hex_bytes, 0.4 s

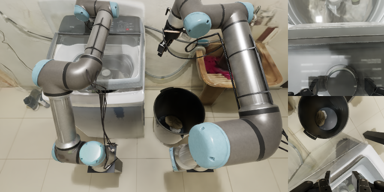R 99 553 575, -21 98 5, -56 -8 -83, 44. L -292 667 948, 1 95 32, -100 0 2, 87. Camera 1681, 1 87 49, 100 -1 0

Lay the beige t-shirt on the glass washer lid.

8008008008008008007ED89F92F4D27FB7A0807000
